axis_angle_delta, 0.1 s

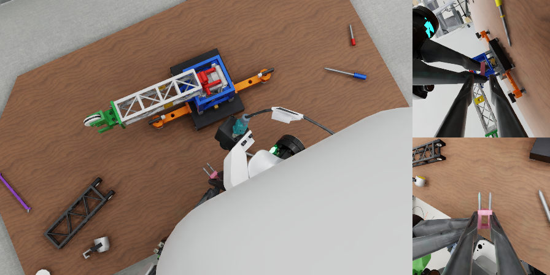R 206 -1 97, 37 50 -78, 32 -86 -40, 13. L 180 20 93, 56 -78 -28, 14 41 -90, 18. Camera 151 45 817, 15 -8 -99, -45 -89 0

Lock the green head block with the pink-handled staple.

right position: 0.0 0.0 0.0; gripper: 0.0
left position: 0.3 -0.3 -0.1; rotation: -0.07 0.01 1.00 0.1; gripper: 1.8
